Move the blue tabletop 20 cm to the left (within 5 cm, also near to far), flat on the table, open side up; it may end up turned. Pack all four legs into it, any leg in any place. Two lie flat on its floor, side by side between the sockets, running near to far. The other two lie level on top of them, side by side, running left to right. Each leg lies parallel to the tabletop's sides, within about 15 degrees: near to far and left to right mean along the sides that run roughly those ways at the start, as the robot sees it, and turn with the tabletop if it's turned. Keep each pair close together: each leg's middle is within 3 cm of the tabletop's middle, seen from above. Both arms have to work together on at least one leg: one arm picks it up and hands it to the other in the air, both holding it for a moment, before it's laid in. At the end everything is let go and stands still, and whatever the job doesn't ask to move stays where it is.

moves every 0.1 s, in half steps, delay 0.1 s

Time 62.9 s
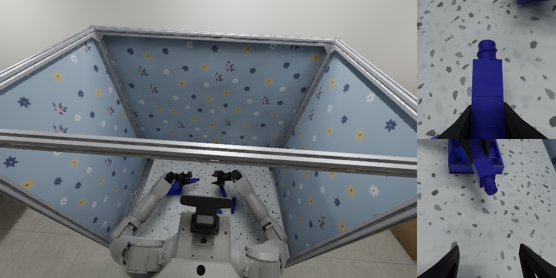C548 R519800414421558520513484598059e605780304 L470810416559574531532513406030e390777302

R554522461496520502500 L475508488496476496490
R560516466498526504500 L473506492498470496490
R550510469498520504500 L477508489498476496490
R556520464496520504500 L479514485494478496490
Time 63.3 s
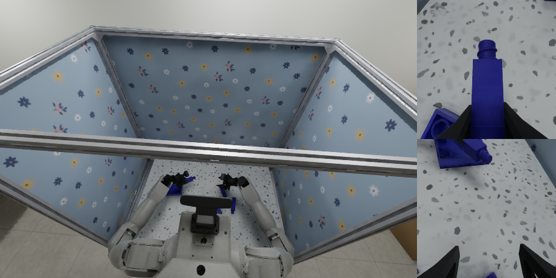C548 R529802409423556530527485595059e610781292 L465810416554574540548512413030e391779295

R560516466498526506500 L471508492496472496490
R550514469498520504500 L476504496498474496490
R550524461494518502500 L479510489496476496490
R558514466496524506500 L475508492496472496490
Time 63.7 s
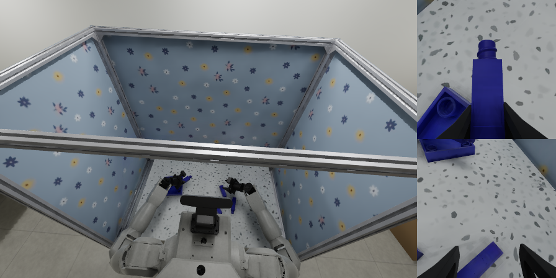C548 R540804405427553542542486590059e613782278 L459811416547574548563510423030e395783289

R552508473498522504500 L479506491498476496490
R550522463496520504500 L477508491498476496490
R554518463496524506500 L473508492496472496490
R550512471498522504500 L477506491498474496490
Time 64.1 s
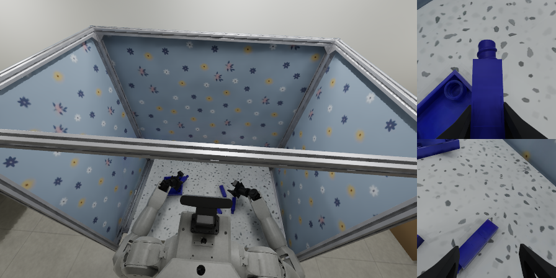C548 R552804401433551554556488582059e614782266 L453812415538574555577508436030e401787283

R546518465496520504500 L483508491498476494490
R552514465498522506500 L475508492496472494490
R550510471498520504500 L476506494496474496490
R546518465496520506500 L480504493498476496490
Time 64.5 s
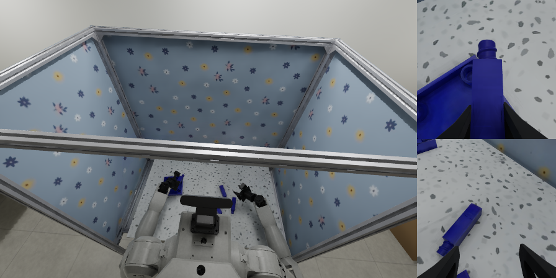C548 R564805397441549564569490571059e613782254 L447813415528574561588506453030e408791278

R552514467499524508500 L474504494498472496490
R548510473498522506500 L462504494496474500490e408458506
R544516467496520504500 L452504495496470502490e440472502
R552512467498524506500 L454502497496468500490
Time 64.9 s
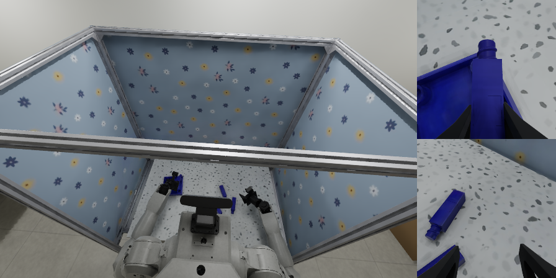C548 R575807392450547573580493560059e610781244 L444814415519574564595502469030e402788277

R548506473500522506500 L470502496498476500490
R544516469498520506500 L482506493498478496490
R542514469498520506500 L478506493498476496490e519510489
R550510473498522506500 L478506495498476496490e519510491
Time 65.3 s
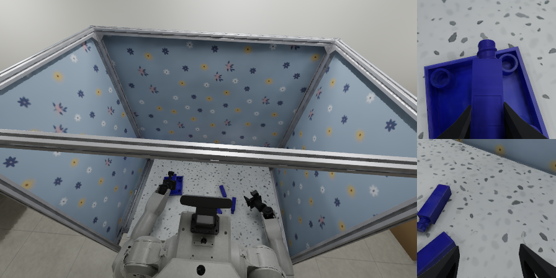C548 R587808387462545581589496545059e605782235 L435815414505575566599502490030e402788276

R525508482498512504500 L488502497500486498490
R515506485498508504500 L488508499500490498490
R519502487500510502500 L490516497500490498490e482492499
R525502486500510502500 L490518497498490498490e470486502
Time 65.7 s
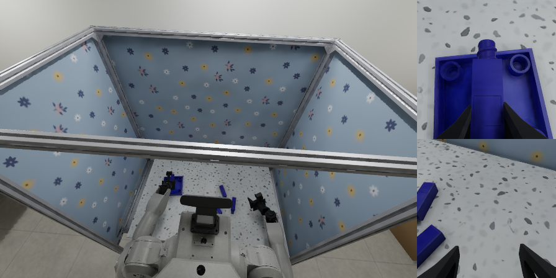C548 R592809385467544583592498538059e602782231 L433815415500575566600501499030e404789275

R517508487498508502500 L484514497498494502490
R513506489498506502500 L484508499
R513504491498506502500 L494508498500496500490e470484504
R515504491498508502500 L494508498500494498490e462480508
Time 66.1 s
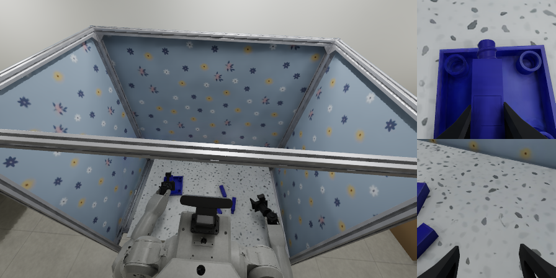C548 R596809383471544585595499532059e599782229 L431818414497576565600500505030e400787276

R513504491500506502500 L486508499500496500490
R509504489500506502500 L484502505500494502490
R505504492 L492502502e484490507
R502502496 Le482490507
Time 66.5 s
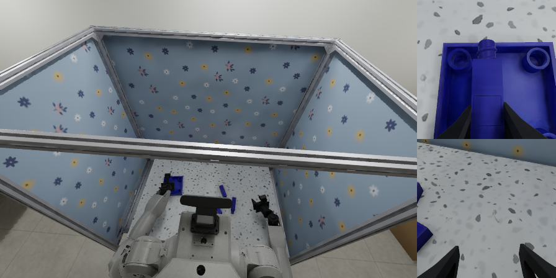C548 R599810382474544586596499529059e598782227 L430821413495576564600500507030e397785276

L492494504
L494496502
hold
hold
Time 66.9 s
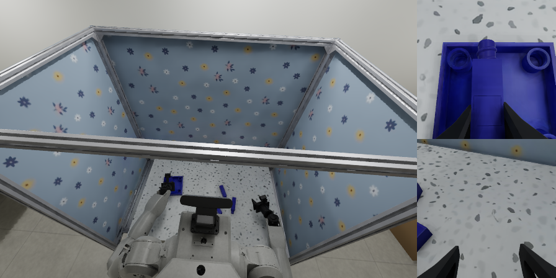C548 R599809382475544586596500528059e597782227 L431821413495577564600501507030e395784277

hold
L496504500
L496510500
L496514498502500500490e470482504
L496518496e464478504
L490514497
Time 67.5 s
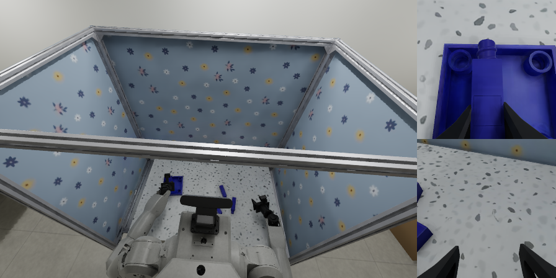C548 R599810382475544586596500528059e597782227 L430822414495576565600500508030e393784277

L492514500
L500514500
L500514502e482488507
L500516500e480486507
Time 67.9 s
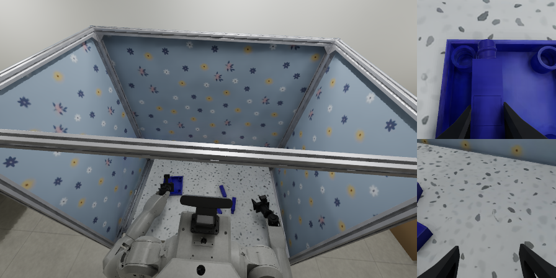C548 R599810382475544586596500528059e597782227 L429824414494575565600500508030e390781278

L498514500
L494512500
L498512500
L500516500
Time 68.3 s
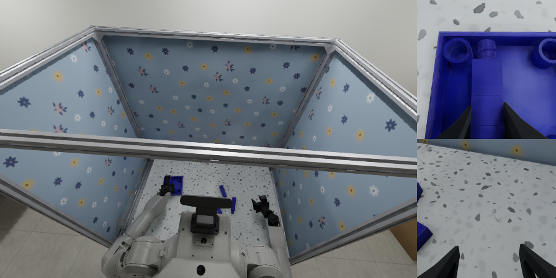C548 R599810382475544586596500528059e597782227 L429828413495576565600500508030e388780279

L500518500e490492505
L498514500e488492507
L498508500
hold
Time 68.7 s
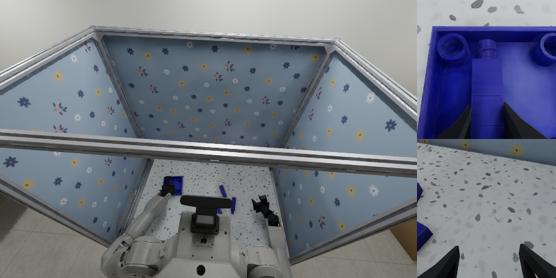C548 R599810382475544586596500528059e597782227 L430830413495576565600500507029e387780279

hold
hold
hold
L498500498500500500514
L498500498500500500512
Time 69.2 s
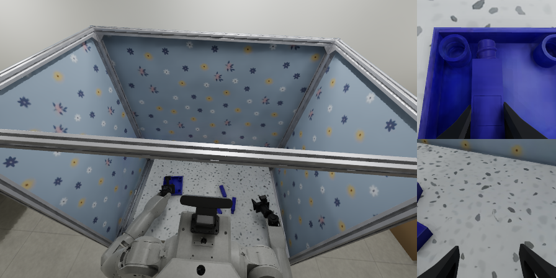C548 R599810382475544586596500528059e597782227 L429830413495576565600500507031e387779280

L500500498500500500509
hold
L502490498
L502478500
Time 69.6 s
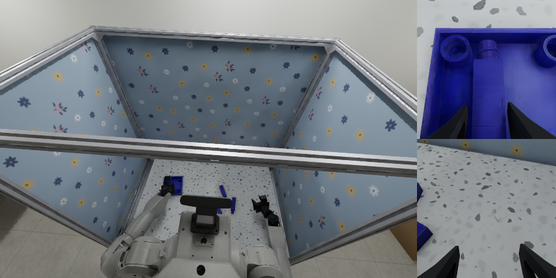C548 R599810382475544586596500528059e597782227 L429830413495576565600500508040e387779280

L504462500
L500446502e482486505
L532444492502514500500e472478508
L563446482502526502500
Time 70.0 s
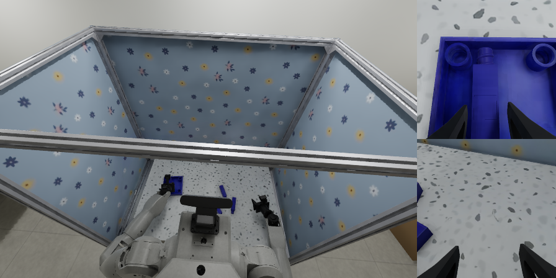C548 R599810382475544586596500528059e597782227 L431822413497576565600500506040e385778280

L575464481502528502500
L579488479502526500500
L573502477502524500500e481482519
L541500487500514500500e477480519
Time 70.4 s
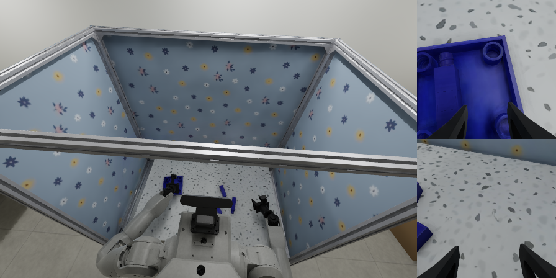C548 R599810382475544586596500528059e597782227 L445818409508575566599500489040e382775282

L536490496502512500500
L548488497504512502500
L567494488504516502500
L557502482500512498500e497494518
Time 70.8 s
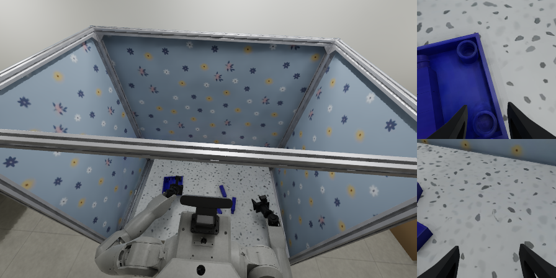C548 R599810382475544586596500528059e597782227 L454818407513575565598501480040e380773285

L551500485500512498500e497494522
L552492493502512502500
L564490492504514502500
L550492493504510498500
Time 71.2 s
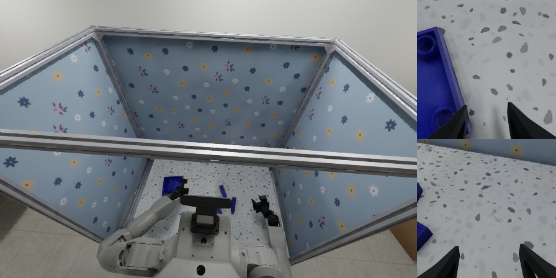C548 R599810382475544586596500528059e597782227 L465820403519575563596501471040e381774288

L555500485500510498500e507502520
L559500484500508500500e512504525
L573496483502510500500
L548492495502506498500
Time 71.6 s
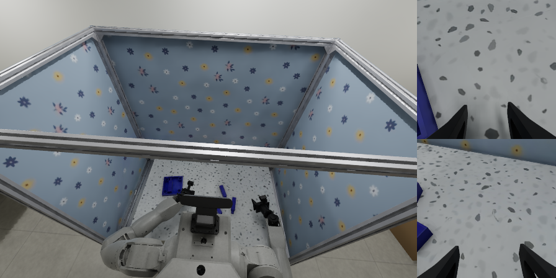C548 R599810382475544586596500528059e597782227 L477821398524575561593500464040e384775291

L550494493502506500500
L561500484502508500500
L575500479502510500500e530516524
L557500484500508498500e517506523
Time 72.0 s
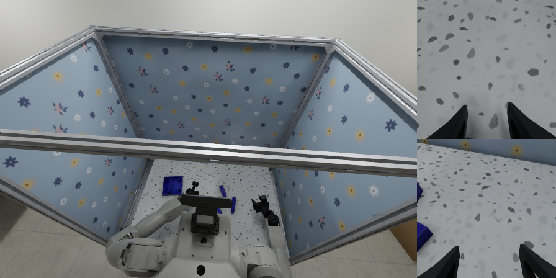C548 R599810382475544586596500528059e597782227 L490821395527574561591500459040e389779294

L548494493502504500500
L552494497502504500500
L573498485502506500500
L559500484500506498500
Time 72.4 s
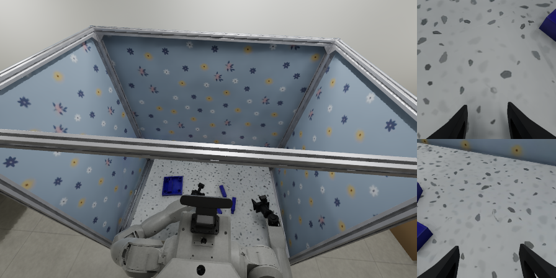C548 R599810382475544586596500528059e597782227 L500821393530574560590500456040e395781297

L555500485500506498500e527512516
L555504485500506500500e529510518
L567498490502506502500
L556494491
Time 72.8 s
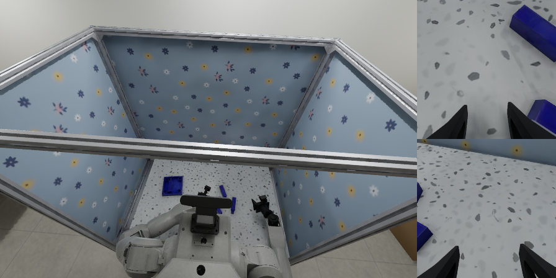C548 R599810382475544586596500528059e597782227 L509822390531574559588500453040e400784299

L557498484500506498500
L559500484
L567502486502504500500
L557496484500506498500
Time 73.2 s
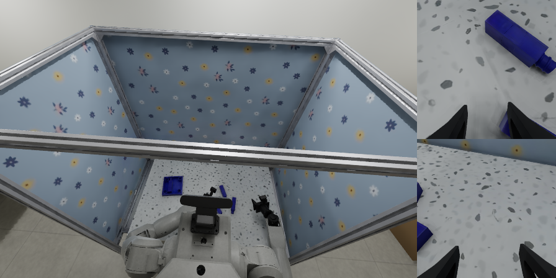C548 R599810382475544586596500528059e597782227 L520823387533574558587501451040e408787301

L555498485
L559502486502504500500
L573502483
L555496487500504498500
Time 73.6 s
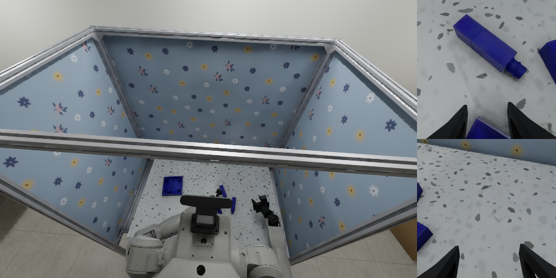C548 R599810382475544586596500528059e597782227 L531823384534574558586501448040e416790302

L555496485500504500500
L559500484502504502500
L563502486502504502500
L557496484
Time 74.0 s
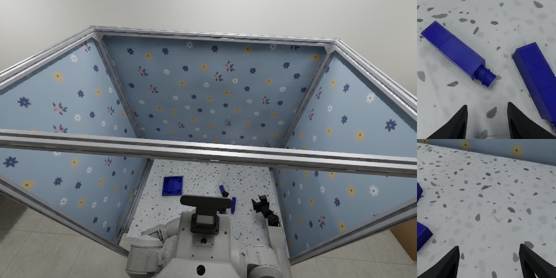C548 R599810382475544586596500528059e597782227 L544824380536574557584501446040e426793302

L543496489
L536498494500502500500
L532502494
L530500492502504500500
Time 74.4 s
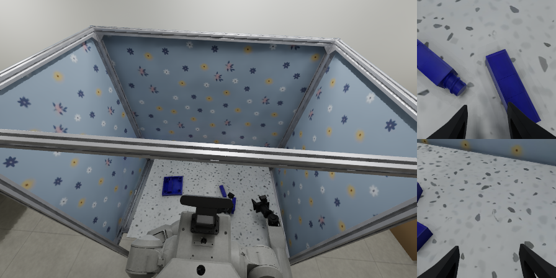C548 R599810382475544586596500528059e597782227 L551824378537574556583500445040e432794303

L528498492
L520498497e523506489
L516498499e523508485
L522498495
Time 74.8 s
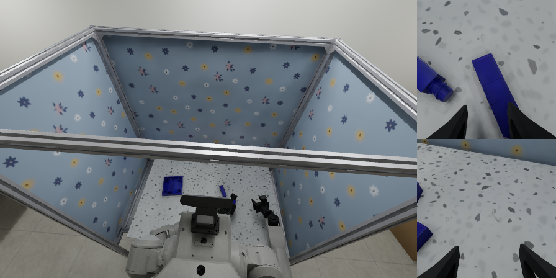C548 R599810382475544586596500528059e597782227 L555823377538573557582501443040e435794303

L519504489
L515504491
L510502493
L506502496
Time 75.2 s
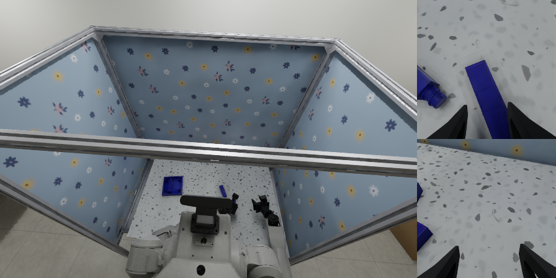C548 R599810382475544586596500528059e597782227 L558823377539573556582500443040e439795302

L502502496
L500502496
L500502496
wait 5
L509506513498502500540
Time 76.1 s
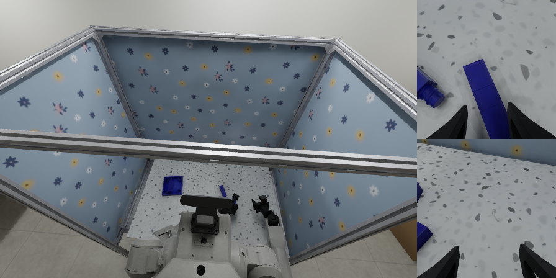C548 R599810382475544586596500528059e597782227 L558823376538573556582500443040e439795302

L516512525498504500540
L513508521500502500526
L507506524502500500506
L509514517
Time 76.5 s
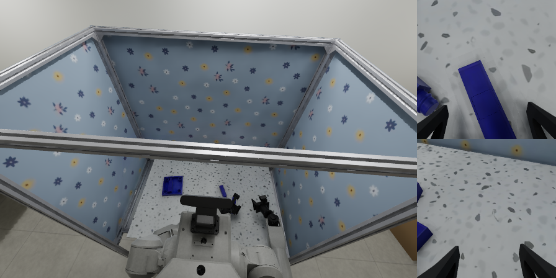C548 R599810382475544586596500528059e597782227 L560827378539574554581500442079e441794304

L509518517
L505514514
L504510508
L502510504
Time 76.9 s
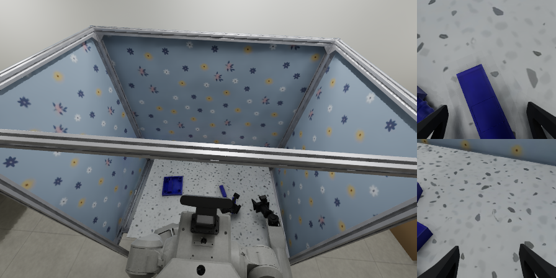C548 R599810382475544586596500528059e597782227 L561830380539574555582500442079e441794305

L502512504
L500512506
L500508506
L500502506
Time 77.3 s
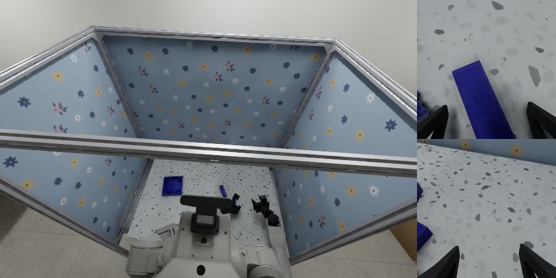C548 R599810382475544586596500528059e597782227 L561833380539575554581500442079e441794305

L500498506
L500496506
L500496506
L500496506
L500498504
hold
